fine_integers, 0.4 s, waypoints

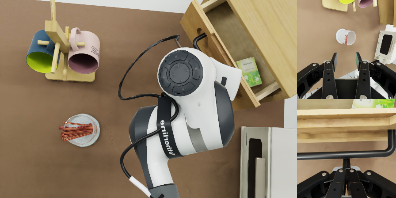R 703 -344 259, 20 -36 -91, -85 -53 2, 0. L 550 191 312, 4 -61 -79, 5 -79 61, 44. Camera 553 -140 1010, 10 -8 -99, 5 -99 9
70304,-34408,25925,25127,-13872,5298,0,55014,19077,31165,24799,739,233,4372

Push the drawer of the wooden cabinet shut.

74477,-39632,26166,25348,-13679,5633,0,55007,19076,31160,24802,743,232,4403
